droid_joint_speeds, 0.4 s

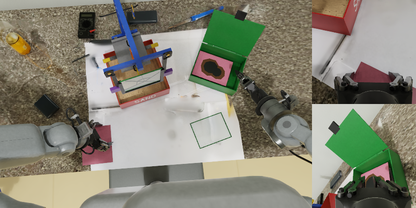R joints 7 -6 -85 118 136 18 -4, 453 -334 128, 82 25 -51, -28 -61 -74, 21. L joints -41 -31 127 -122 -68 19 -12, 275 191 8, 19 -33 -92, -87 -48 -1, 84. Camera 129 1 1044, 24 -2 -97, -7 -100 0

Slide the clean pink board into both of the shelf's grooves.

[0.00, 0.00, 0.00, 0.00, 0.00, 0.00, 0.00, 0.76, -0.18, 0.15, 0.31, -0.08, 0.49, -0.04, 0.23, 0.08]
